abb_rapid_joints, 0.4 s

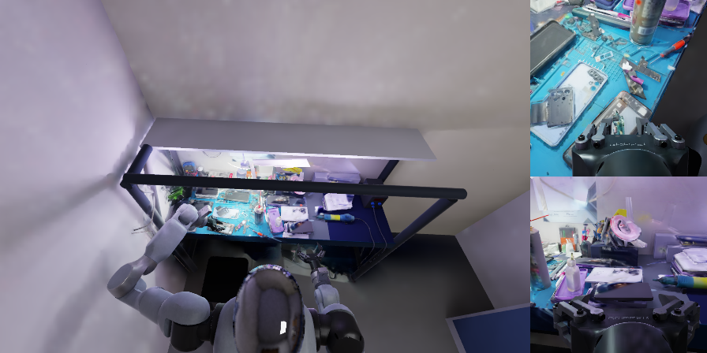R joints -106 73 31 127 12 -14 -1, 416 -219 109, 95 14 -29, 15 -99 0, 102. L joints 34 -28 12 -89 -22 39 54, 516 265 49, 26 -45 -86, -86 -50 0, 37. Camera -64 15 1239, 64 1 -77, 4 -100 2
T_ROB_R: MoveAbsJ [-105.9,73.2,31.0,127.3,12.4,-14.4,-0.9], vmax, fine, tool0;
T_ROB_R: g_MoveTo 101.8;
T_ROB_L: MoveAbsJ [34.3,-28.1,11.7,-89.0,-22.1,38.5,54.5], vmax, fine, tool0;
T_ROB_L: g_MoveTo 37.4;

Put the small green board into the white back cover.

T_ROB_L: MoveAbsJ [34.6,-29.0,11.9,-87.2,-22.0,37.5,54.1], vmax, fine, tool0;
T_ROB_L: g_MoveTo 35.9;
